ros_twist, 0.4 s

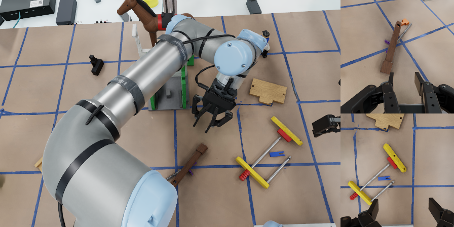R 356 -427 209, 0 0 -100, 0 -100 0, 87. L 432 -93 95, -50 42 -76, 47 86 17, 39. Camera 175 -20 791, 40 4 -91, -2 -100 -5

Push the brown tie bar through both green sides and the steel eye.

right_twist: {linear: {x: 0.000, y: 0.000, z: 0.000}, angular: {x: 0.00, y: 0.00, z: 0.00}}
right_gripper: {position: 0.088}
left_twist: {linear: {x: -0.037, y: -0.045, z: -0.030}, angular: {x: -0.08, y: 0.17, z: -0.28}}
left_gripper: {position: 0.039}
